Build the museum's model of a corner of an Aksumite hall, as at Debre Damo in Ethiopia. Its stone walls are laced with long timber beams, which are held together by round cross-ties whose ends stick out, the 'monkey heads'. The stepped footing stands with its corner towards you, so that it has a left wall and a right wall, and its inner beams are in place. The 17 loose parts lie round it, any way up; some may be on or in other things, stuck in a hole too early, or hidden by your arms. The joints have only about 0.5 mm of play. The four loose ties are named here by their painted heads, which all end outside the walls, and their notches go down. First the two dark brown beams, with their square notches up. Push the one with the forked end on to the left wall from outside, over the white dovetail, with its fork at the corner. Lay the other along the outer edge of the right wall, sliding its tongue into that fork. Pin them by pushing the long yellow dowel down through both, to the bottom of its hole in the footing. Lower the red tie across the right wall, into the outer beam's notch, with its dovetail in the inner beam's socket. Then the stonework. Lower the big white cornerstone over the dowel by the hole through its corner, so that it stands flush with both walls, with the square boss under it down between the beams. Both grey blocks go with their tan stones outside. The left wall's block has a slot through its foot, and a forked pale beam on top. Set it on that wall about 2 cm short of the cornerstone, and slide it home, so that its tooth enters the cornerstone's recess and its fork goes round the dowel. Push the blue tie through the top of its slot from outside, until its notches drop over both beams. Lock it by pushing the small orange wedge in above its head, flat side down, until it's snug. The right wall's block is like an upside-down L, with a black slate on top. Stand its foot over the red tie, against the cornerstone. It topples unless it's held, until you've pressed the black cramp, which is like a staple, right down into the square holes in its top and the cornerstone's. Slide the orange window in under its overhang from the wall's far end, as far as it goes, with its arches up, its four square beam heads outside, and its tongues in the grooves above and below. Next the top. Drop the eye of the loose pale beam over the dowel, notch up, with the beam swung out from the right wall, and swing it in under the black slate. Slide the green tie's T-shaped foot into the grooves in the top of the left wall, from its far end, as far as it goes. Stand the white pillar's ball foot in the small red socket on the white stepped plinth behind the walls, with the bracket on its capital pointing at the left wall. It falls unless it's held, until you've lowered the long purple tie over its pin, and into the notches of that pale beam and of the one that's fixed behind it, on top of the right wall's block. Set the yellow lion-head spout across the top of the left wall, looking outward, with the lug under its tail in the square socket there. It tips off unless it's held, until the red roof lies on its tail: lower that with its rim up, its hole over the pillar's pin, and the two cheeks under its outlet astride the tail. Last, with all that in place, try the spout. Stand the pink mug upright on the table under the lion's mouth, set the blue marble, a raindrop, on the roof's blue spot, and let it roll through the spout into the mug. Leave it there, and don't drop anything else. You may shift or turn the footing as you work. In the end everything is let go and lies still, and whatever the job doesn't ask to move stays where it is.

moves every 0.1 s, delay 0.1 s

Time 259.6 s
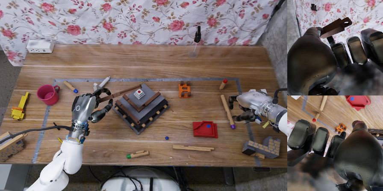C561 R590691339475597500506501400028e620669222 L470693357569538561460449576013e387689229

R521504499498497501500 L515524504501492489490
R508503500 L516526504500490488490
L516523502499492489490
L517523503495491491490
L518524504492488492490
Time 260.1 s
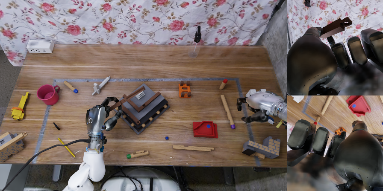C561 R596692339475597498508500400028e621665222 L476707357565528571442459570013e405702227

Re502494497 L517518502494491494490e542519492
Re503493497 L520516503492491496490e544516493
L519524503487489497490
L519520499490493497490
L521514502490496500490
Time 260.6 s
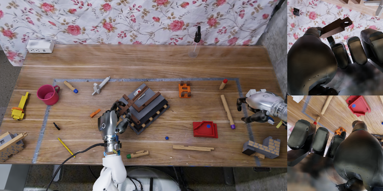C561 R595692339475597498509500400028e622664222 L485718358554537575429473565013e423709225

L523518507486495504490
L521509507490497502490
L524503511490500502490
L526510513486501506490
L521502511491501503490
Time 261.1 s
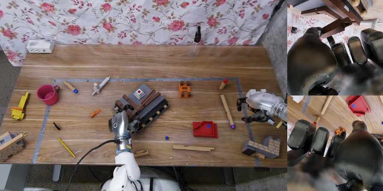C561 R596692339474597498509500400028e622664222 L494729359547560565428483568013e435711232

L521496513492501503490
L522503513486500506490
L530503515484501507490e530489550
L529496519486501507490e531485551
L521495514492501503490
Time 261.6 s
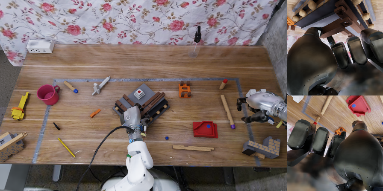C561 R596692339474597498509500400028e622664222 L505735362540579546430494571013e444708247

L515496513495501502490
L510505510494501503490
L511509507493501503490
L510505507495500502490e519493507
Re502495498 L508503506496500502490e517494505
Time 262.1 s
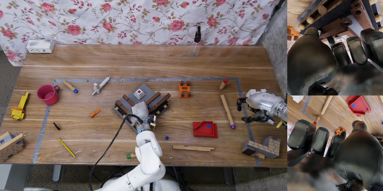C561 R596692339474597498509500400028e622664222 L510738365536586537431498572013e453704255

Re502495498 L505503504
L501503503
L498504503
L498506501e510503485
L499508498e512503482
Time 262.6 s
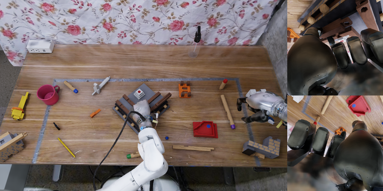C561 R596692339474597498508500400028e622663221 L510738368534586537431496573013e457704255

L501513493497500498490
L501511494
L500505498
L500503498
L500503498
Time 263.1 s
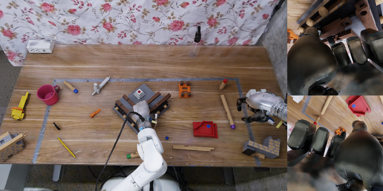C561 R596692339474597498509500400028e622663221 L510740366536586536431498573013e459704251

L500503498
L500503498
L500503498
L500503498
L500503499
L500503499
L500502499
L500502499
L500502499e503500497
L500502499
L500502499
L500502499
L500502499
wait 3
L499501497
L499500495500499500490
L498500493e508501487
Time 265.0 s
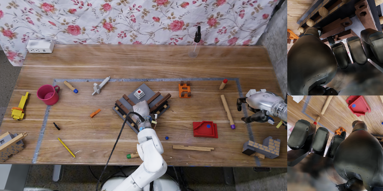C561 R596692339474597498509500400028e622663221 L510740366536586536431499572013e460705249

L497499493e509501484
L499500495
L500496500
L500495502
L500494502
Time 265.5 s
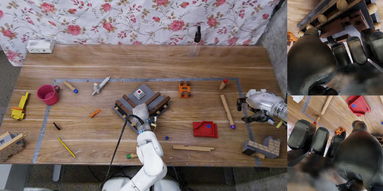C561 R596692339474597498509500400028e622663221 L509742363536587535431499572013e461705246

L500494502
L500494503
L500495503
L499496502
L499497502
